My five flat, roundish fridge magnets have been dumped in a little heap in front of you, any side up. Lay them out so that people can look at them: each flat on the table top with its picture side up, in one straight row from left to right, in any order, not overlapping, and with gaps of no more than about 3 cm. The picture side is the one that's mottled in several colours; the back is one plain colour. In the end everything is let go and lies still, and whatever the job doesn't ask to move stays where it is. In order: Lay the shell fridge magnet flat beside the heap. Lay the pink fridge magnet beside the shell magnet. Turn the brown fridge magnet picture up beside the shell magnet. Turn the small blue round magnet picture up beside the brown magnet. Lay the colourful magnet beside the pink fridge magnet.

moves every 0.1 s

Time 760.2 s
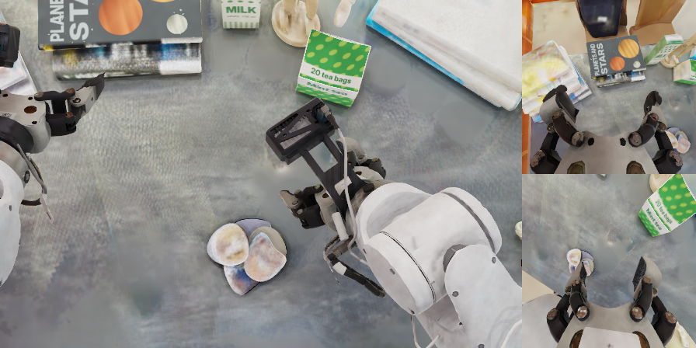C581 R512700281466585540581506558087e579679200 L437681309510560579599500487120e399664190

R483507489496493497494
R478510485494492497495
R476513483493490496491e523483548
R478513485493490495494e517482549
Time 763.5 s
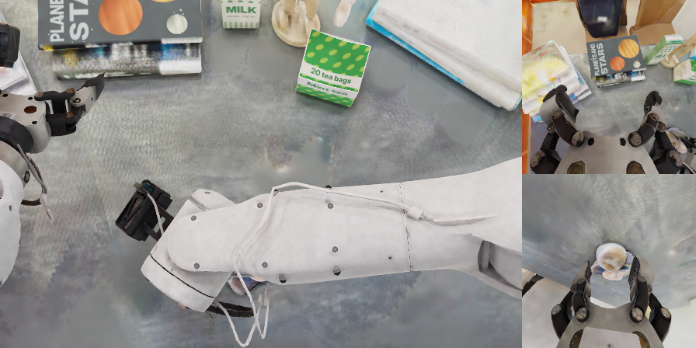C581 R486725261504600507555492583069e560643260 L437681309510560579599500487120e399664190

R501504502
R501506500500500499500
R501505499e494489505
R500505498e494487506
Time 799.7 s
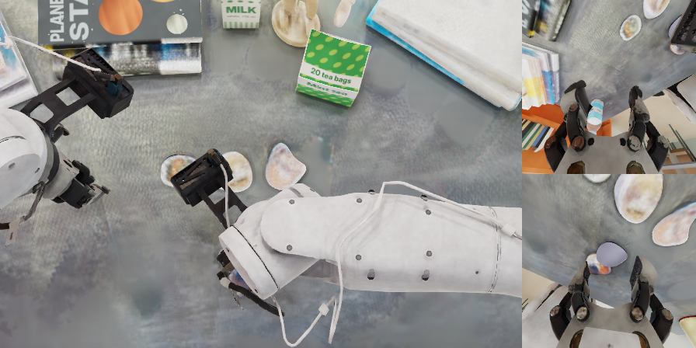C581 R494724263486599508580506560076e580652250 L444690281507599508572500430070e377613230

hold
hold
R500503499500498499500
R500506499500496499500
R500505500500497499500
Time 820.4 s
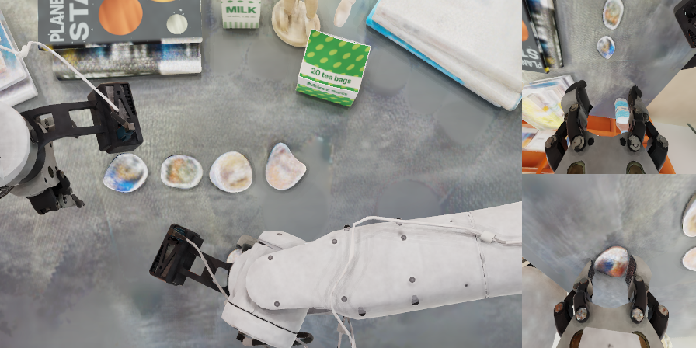C581 R492729251485599507541500591059e577646256 L441690281509600503527500404068e377606230

R498471506
R497468510
R498471511
R498482508
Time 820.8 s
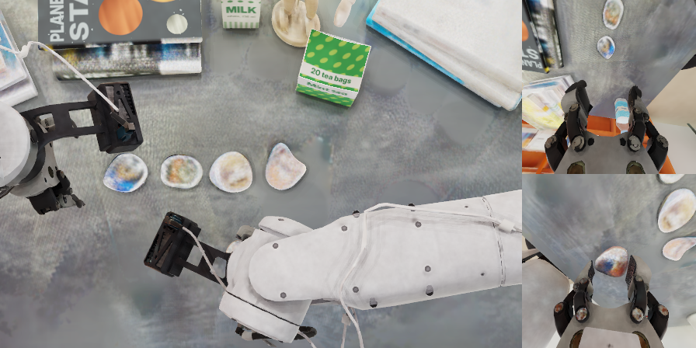C581 R492719254485599507541499591059e578641258 L441690281509600503527500404068e377606230

R498492504
R499498500
R499498500
R498498500
R498498500
R499498500
hold
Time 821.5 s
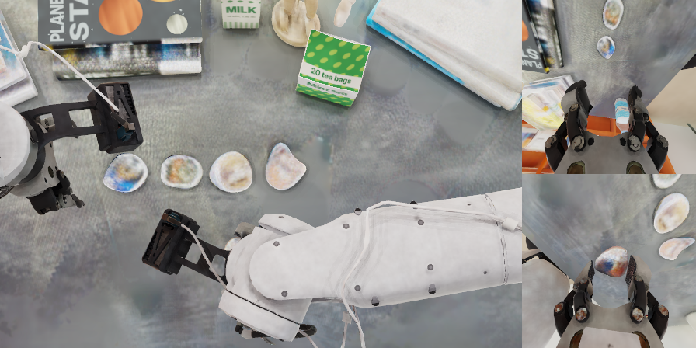C581 R492717254485599508541499591059e579641258 L441690281509600503527500404068e377606230

hold
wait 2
R509501511500501500490
R519501521499502500490
R525501528499505499490
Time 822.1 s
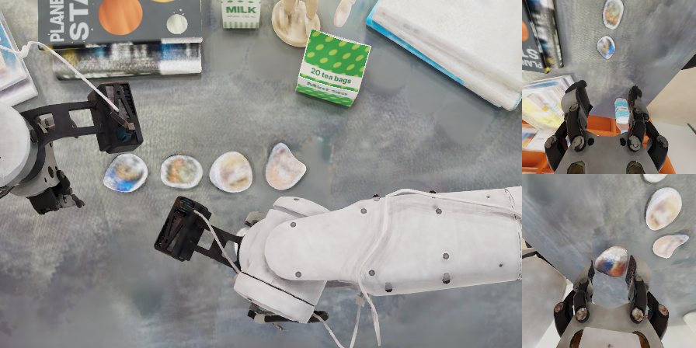C581 R496717259485599507542500591059e583640258 L441690281509600503527500404068e377606230

R526501529499506499490
R521501523500504500490
R521501523500504500490
R523501525499505500490e516490497
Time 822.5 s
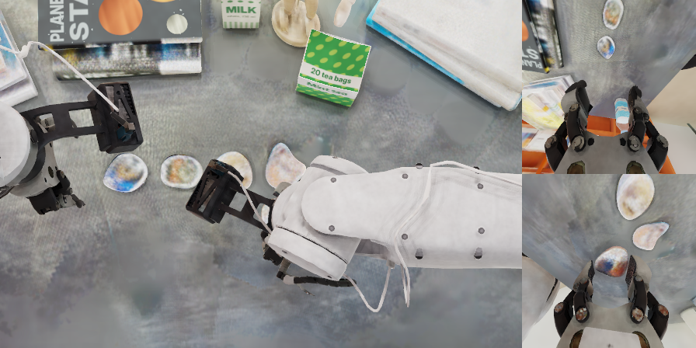C581 R505718268485599506547502588059e590637256 L441690281509600503527500404068e377606230

R521501524500505499490e513490498
R523504524500504499490
R524507524499504500490
R523506523499505499490
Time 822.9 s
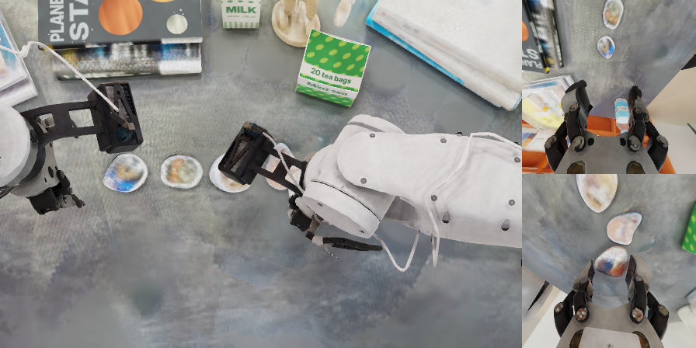C581 R514719278486599506552502585059e595635254 L441690281509600503527500404068e377606230

R520509522499504499490
R521514523499504500490
R517512517500504500490
R511515509
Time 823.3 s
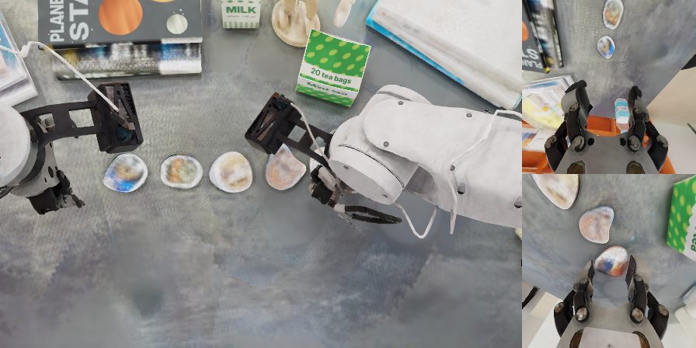C581 R520723286486599506556503583059e598635253 L441690281509600503527500404068e377606230

R507520507
R507521504
R504517501
R501509499499500499516
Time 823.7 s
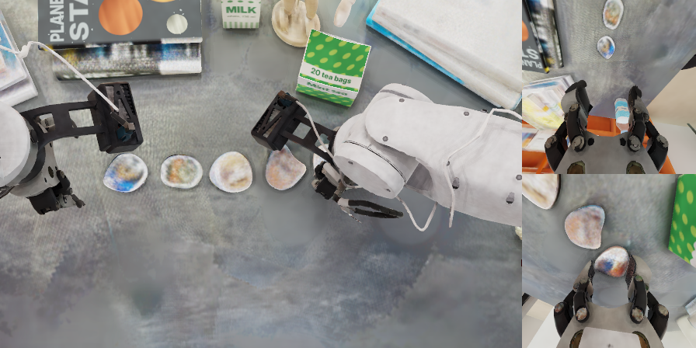C581 R522729288486599506556503583060e597637252 L441690281509600503527500404068e377606230

R501503499499500499516
R501499499500500500512
R501498499
R501484500
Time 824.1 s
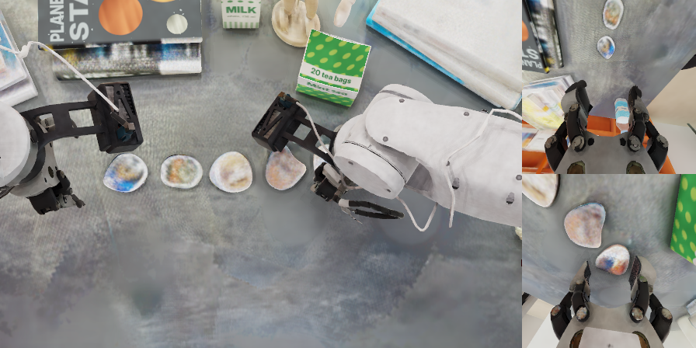C581 R523728287486599505556503583073e597636252 L441690281509600503527500404068e377606230

R501471500
R506458501
R512452500e519484493
R521452499e524482488
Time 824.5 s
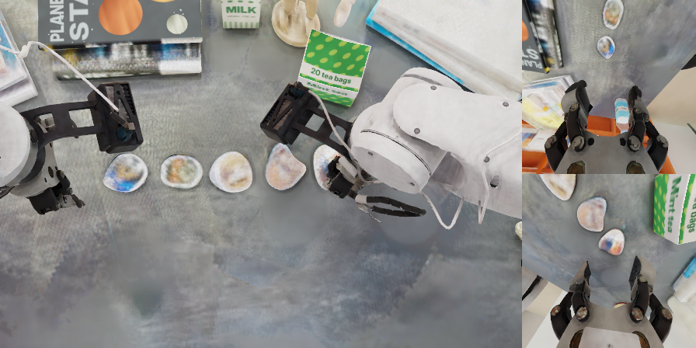C581 R526712286487599505556503583073e603630250 L441690281509600503527500404068e377606230

R525456497
R524466497
R519474499
R510487499
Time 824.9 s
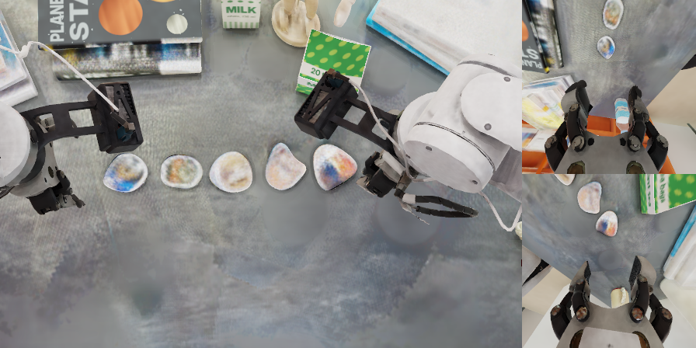C581 R535700285486599506556503583073e611624245 L441690281509600503527500404068e377606230

R504496501
hold
hold
hold
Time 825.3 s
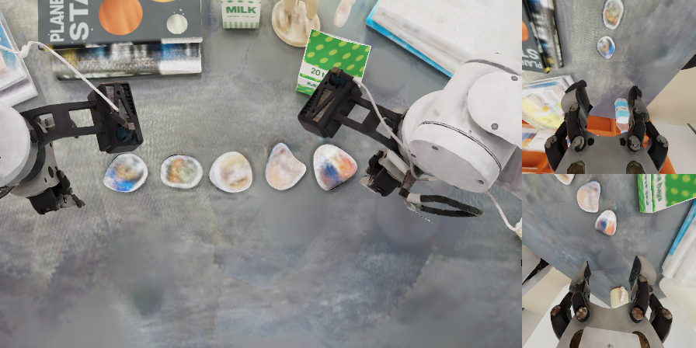C581 R535699285486599506556503583073e612624245 L441690281509600503527500404068e377606230

hold
hold
hold
hold
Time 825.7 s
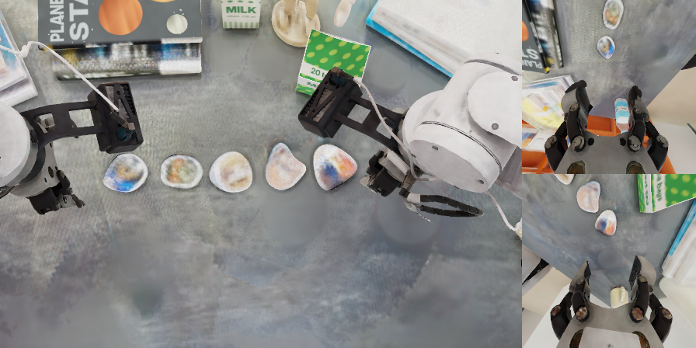C581 R535699285486599506556503583073e612624245 L441690281509600503527500404068e377606230

hold
hold
hold
hold
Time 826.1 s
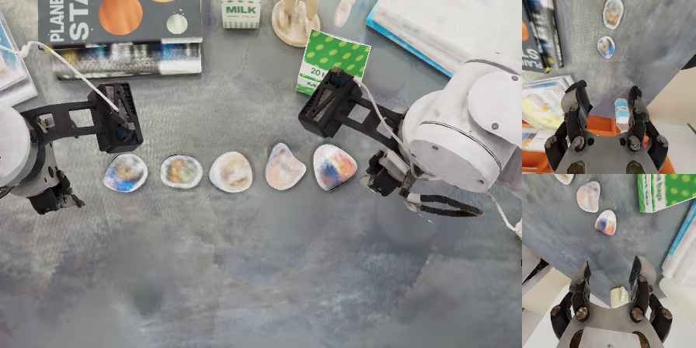C581 R535699285486599506556503583073e612624245 L441690281509600503527500404068e377606230

done
